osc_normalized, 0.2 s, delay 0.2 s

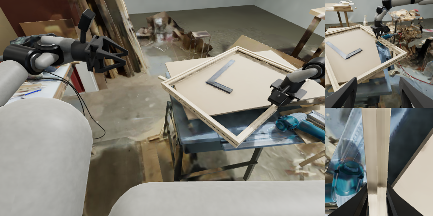R 514 -398 30, -1 1 -100, 79 61 0, 22. L 501 178 257, 2 -98 -18, -100 -2 1, 55. Base. Camera 62 61 499, 69 0 -73, 0 -100 -1

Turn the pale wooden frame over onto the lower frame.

[0.005, -0.001, 0.000, 0.001, -0.007, 0.000, 1.00, 0.000, 0.000, 0.000, 0.000, 0.000, 0.000, -0.24, 0.000, 0.000, 0.000]
